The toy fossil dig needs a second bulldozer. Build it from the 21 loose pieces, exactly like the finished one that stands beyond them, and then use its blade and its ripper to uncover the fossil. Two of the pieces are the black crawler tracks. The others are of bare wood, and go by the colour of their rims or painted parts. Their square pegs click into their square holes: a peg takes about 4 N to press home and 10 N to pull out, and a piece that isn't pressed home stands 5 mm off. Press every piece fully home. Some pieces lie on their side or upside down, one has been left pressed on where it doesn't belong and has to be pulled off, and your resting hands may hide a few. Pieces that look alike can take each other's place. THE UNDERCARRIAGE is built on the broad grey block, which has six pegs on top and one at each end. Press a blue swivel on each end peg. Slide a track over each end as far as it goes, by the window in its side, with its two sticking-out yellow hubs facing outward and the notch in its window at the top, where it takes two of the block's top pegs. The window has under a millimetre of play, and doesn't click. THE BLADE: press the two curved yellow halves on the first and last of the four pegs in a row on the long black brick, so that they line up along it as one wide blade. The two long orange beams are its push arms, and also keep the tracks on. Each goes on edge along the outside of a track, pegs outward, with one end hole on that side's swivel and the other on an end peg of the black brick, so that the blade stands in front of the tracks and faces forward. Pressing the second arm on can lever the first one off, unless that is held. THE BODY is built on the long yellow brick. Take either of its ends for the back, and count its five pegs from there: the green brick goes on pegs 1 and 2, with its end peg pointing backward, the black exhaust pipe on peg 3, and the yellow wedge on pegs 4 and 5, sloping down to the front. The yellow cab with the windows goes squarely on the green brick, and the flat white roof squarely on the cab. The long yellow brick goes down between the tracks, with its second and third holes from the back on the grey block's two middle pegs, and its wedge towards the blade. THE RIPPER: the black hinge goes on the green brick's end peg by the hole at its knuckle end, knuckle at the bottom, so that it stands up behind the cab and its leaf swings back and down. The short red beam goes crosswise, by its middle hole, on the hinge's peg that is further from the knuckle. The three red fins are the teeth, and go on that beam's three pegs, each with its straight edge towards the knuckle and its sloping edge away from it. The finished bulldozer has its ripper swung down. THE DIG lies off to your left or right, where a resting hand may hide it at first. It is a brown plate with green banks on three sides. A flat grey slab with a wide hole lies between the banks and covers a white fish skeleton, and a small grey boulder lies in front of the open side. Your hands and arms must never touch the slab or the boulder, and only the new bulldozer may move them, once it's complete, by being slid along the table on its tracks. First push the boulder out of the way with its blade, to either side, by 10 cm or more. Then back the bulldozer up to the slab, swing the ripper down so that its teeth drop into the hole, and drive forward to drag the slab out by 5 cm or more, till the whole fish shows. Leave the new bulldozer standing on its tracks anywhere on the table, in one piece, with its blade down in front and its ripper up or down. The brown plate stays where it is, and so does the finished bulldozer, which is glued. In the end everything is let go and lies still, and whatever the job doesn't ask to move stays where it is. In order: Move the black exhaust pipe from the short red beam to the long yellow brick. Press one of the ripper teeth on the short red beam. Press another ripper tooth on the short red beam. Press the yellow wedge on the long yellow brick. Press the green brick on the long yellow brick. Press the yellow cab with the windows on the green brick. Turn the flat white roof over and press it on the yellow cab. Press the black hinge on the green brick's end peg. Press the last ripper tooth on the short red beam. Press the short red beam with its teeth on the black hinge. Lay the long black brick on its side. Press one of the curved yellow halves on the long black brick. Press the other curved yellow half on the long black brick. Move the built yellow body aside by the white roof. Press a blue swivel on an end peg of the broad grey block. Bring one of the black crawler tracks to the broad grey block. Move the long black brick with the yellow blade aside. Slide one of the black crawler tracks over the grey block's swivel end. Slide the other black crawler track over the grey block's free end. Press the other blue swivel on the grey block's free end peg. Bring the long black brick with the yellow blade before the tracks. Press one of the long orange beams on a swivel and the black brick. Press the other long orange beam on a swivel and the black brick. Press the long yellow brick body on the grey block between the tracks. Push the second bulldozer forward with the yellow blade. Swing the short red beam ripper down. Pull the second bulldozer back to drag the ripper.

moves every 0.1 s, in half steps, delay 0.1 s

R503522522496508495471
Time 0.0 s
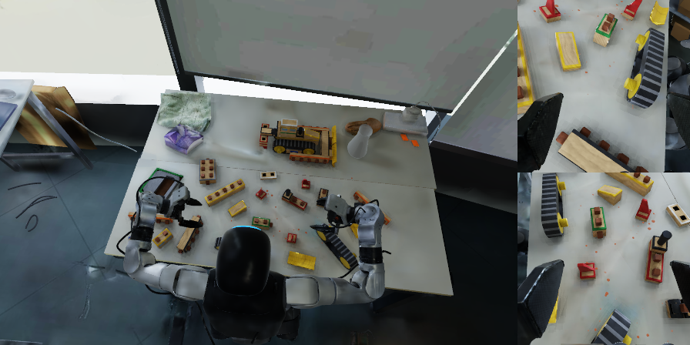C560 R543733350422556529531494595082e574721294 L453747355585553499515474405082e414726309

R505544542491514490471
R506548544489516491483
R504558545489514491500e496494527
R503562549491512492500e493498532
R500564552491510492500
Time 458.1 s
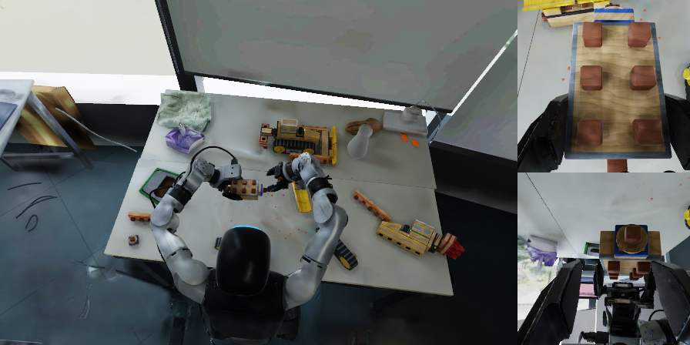C560 R506734378435576506492501400052e545687329 L487742375572570495495498400064e433710335

R497502497
R497502497
R497502497
R497502497
R497502497
R497502497
R497502497
R497502497
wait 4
R499498503501502502500e502500499
R498494507503504503500e502500499
R495486516507506508500e504502499
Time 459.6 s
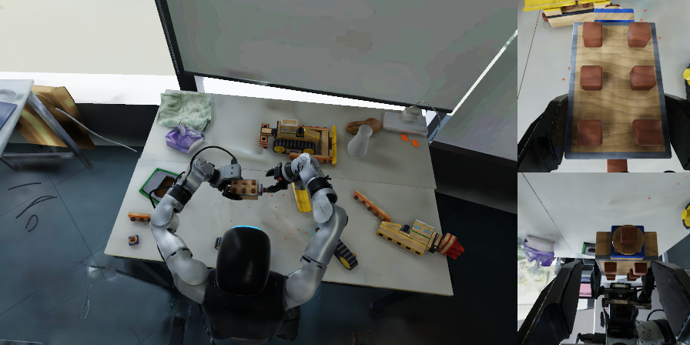C560 R505734377434575505493501400052e545688330 L487742375572570495495498400064e433710335

R493480525510510511500e506504500
R493468538516514516500e506506500
R494456548519520519500e508506499
R495446556521524525500e510508499
R499438563524530528500e510510499
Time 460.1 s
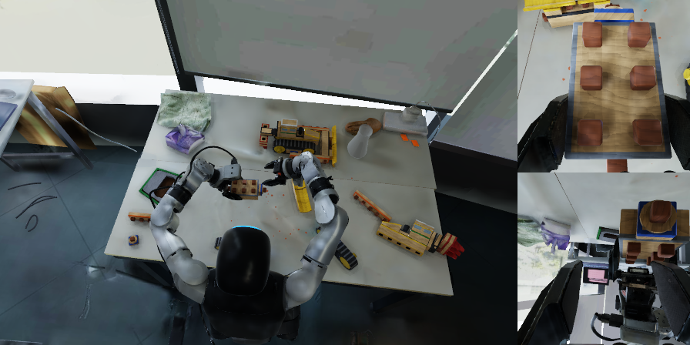C560 R504729383428567517484508402052e546689329 L487742375572570495495498400064e433710335

R508426569525534532500e512510498
R517416572526538536500e514510498
R531406576527542539500e514512498
R546398578528546541500e516512497
R564390576527552546500e517514494
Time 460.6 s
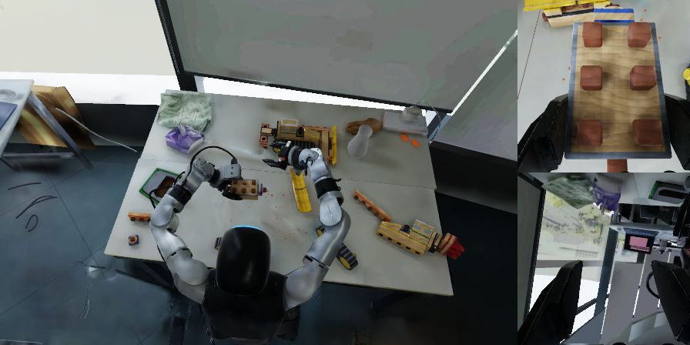C560 R507715398423543548455518412052e549691329 L487742375572570495495498400064e433709335

R587388573526556548500e519514494
R609386566525560553500e520514491
R632392558522564556500e518514492
R655400545519566559500e522514489
R678414531515568560500e522514489
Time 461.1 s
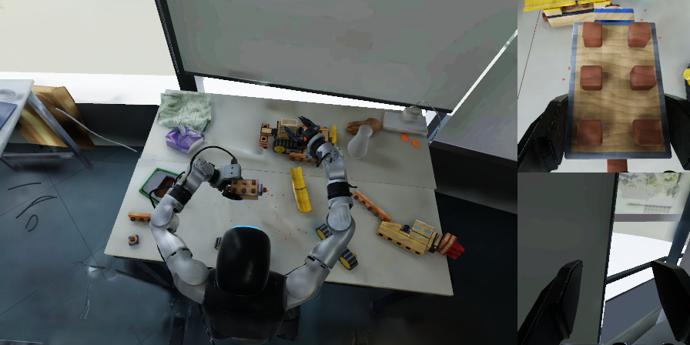C560 R529694414445506583417507445052e554695328 L487742375572570495495498400064e433709335

R696430515512570563500e523514486
R709450496509572567500e524514484
R717474476506572570500e525514481
R719500457502572571500e527514481
R716526439501570573500e525514479
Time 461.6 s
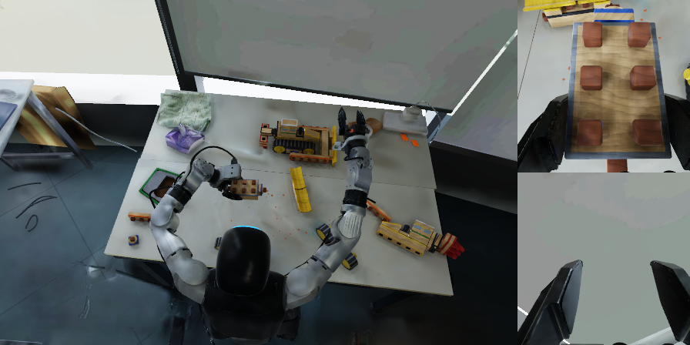C560 R574684415501487599406465496052e559699325 L487742375572570495495498400064e433709335

R708552421497568575500e526514477
R688574406495564577500e526514477
R668594395492558580500e526514475
R641608389493554582500e522512476
R614626385491550583500e521512474
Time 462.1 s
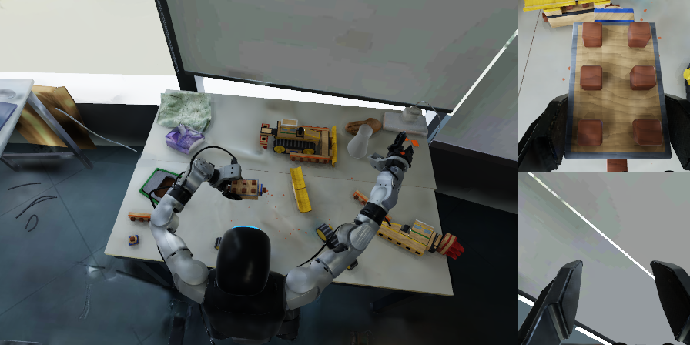C560 R618699395554508584451422538052e564702320 L487742375572570495495498400064e433709335

R586634382488544581500e528518468
R559628384490540581500e525514467
R530622396497534581500e519508469
R505620404497528581500e519508469
R484614413498522578500e521510466
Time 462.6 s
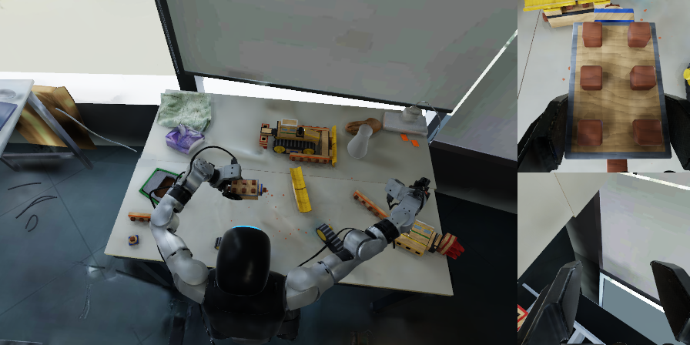C560 R634729369559552561523416550052e568704314 L487742375572570495495498400064e433709335

R467596424499516576500e520512464
R453582438502510573500e518510465
R445564446505506568500e516508465
R436546458508502565500e513502469
R431532463509498562500e511502469
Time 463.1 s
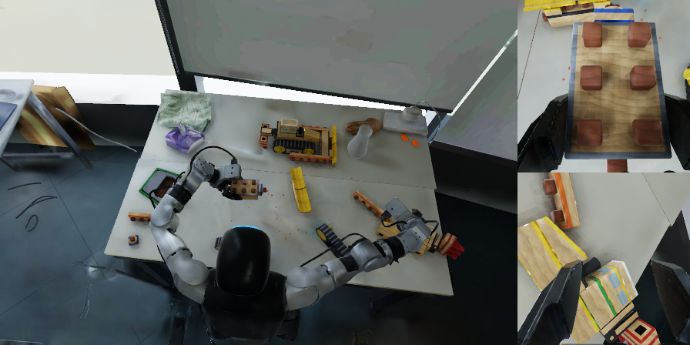C560 R623751354525578557572446543052e572705307 L487742375572570495495498400064e433709335

R431520470510494558500e510504472
R434504479515492552500e510504472
R436492485517490545500e508500474
R441482487517488541500e507498475
R446476488516488537500e505498477
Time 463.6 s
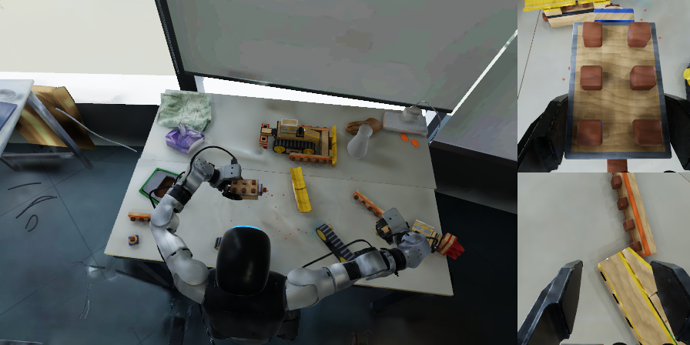C560 R606756349486576564587479544052e574706302 L487742375572570495495498400064e433709335

R454474488517488532500e505500477
R460468488516488529500e503498478
R465468488516488522500e505498482
R471466488514488518500e503496482
R477472486513490515500e501496485
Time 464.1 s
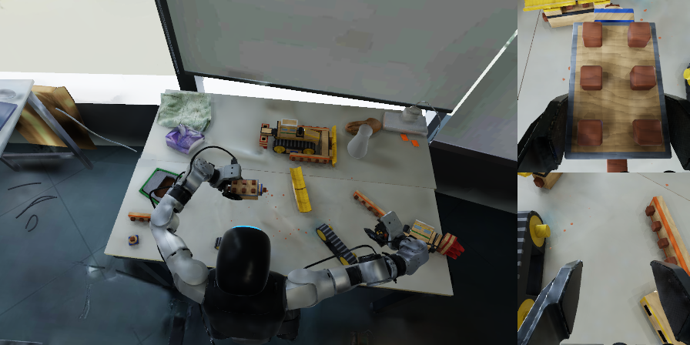C560 R594751349460560570585497552052e574706298 L487742375572570495495498400064e433709335

R484476488509492510500e502498487
R492478488508494506500e501496489
R498484488505496503500e501498491
R505492488e500500494
R510494491e501498496
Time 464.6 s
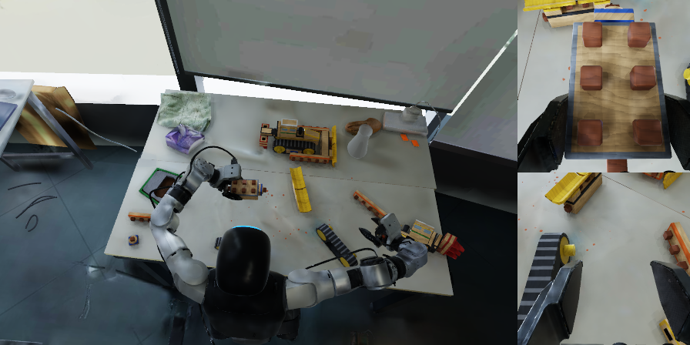C560 R588746348449549571582502558052e575706296 L487742375572570495495498400064e433709335

R513498489498502494500
R515500489498502492500
R515500489498502492500
R517500488498502492500
R517500488498504492500
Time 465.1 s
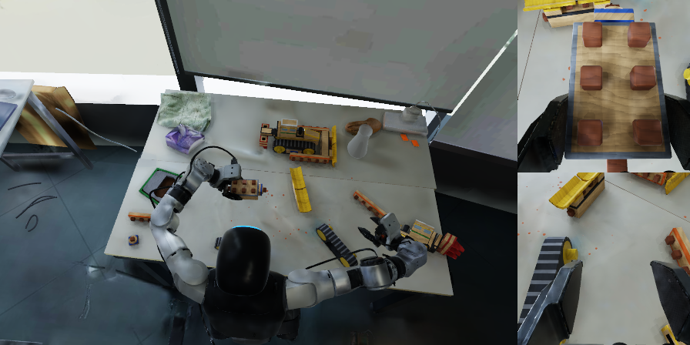C560 R587746348448548571581502558052e575706296 L487742375572570495495498400064e433709335

R518502490496504493500
R517502488495504491500
R515502489496502493500
R515502489496502493500
R516502491496502493500
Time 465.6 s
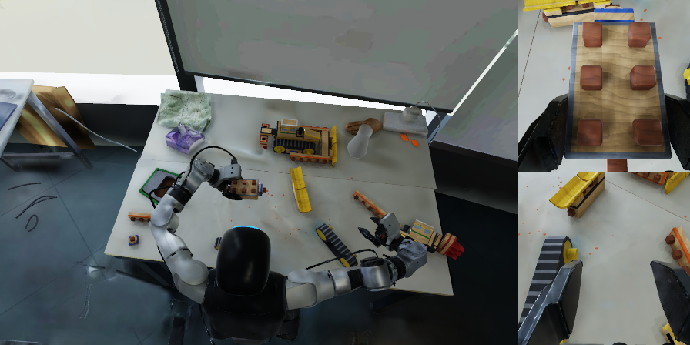C560 R587745348448548571581502558052e575706295 L487742375572570495495498400064e433709335

R517504488496504493500
R517504488496504493500
R515502489496504493500
R516502491498502492500
R515502489496502493500
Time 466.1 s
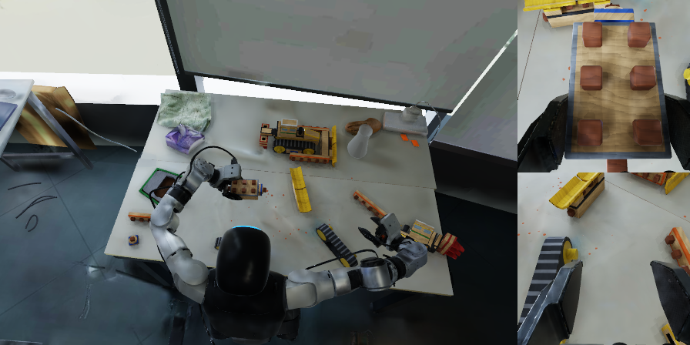C560 R587746348448548571581502558052e575706295 L487742375572570495495498400064e433709335

R502514472496498495500
R502514472496498495500
R503508478498498494500
R510498491499500492500
R511502488496502493500
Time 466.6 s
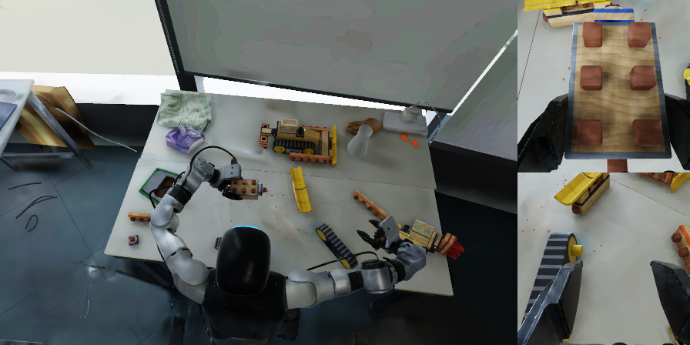C560 R586747346446547570580502560052e575706294 L487742375572570495495498400064e433709335

R513504487496502493500
R513504487496502493500
R513504487494502496500
R511504488496502495500
R513504487494502496500
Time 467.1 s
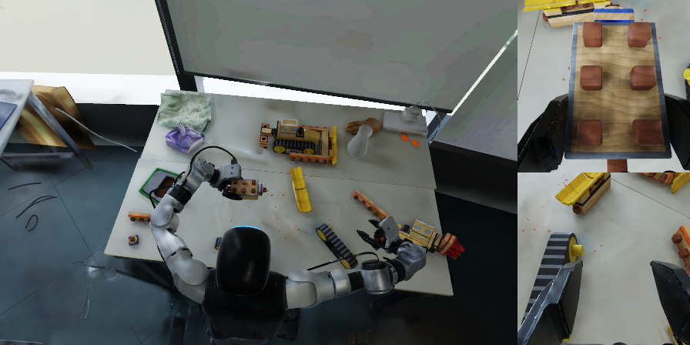C560 R586747346446547570580502560052e575707294 L487742375572570495495498400064e433709335

R513504489496502493500
R513504489496502493500
R513504489496504493500
R513504487496504493500
R513504487494504494500
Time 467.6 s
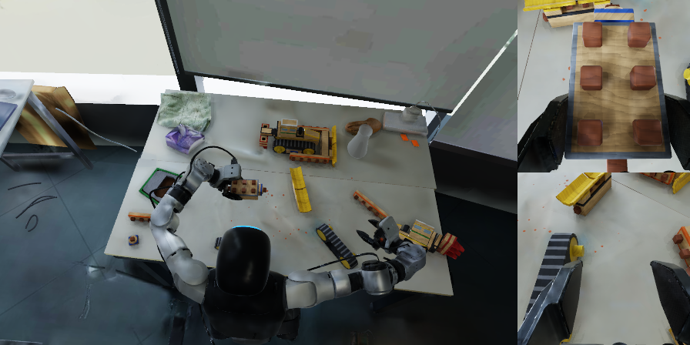C560 R586747346446547570580502560052e575707293 L487742375572570495495498400064e433709335

R541504478493516490500
R572506470489528485500
R573504472491528484500
R581494472494530481500
R584494467491532480500
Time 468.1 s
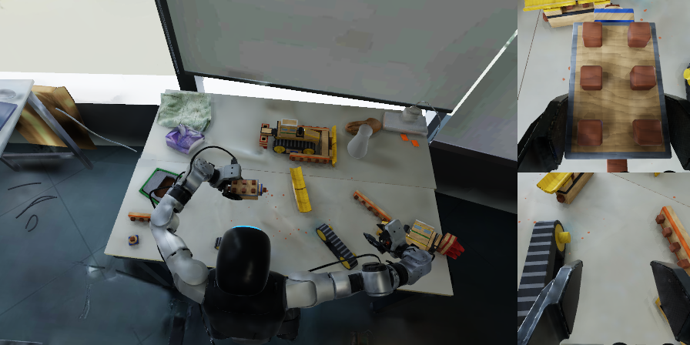C560 R593748343456552573586501551052e575707292 L487742375572570495495498400064e433709335

R578492469491530480500
R579486466493528477500
R585482458493530473500
R581480459493526473500
R578472460495524472500
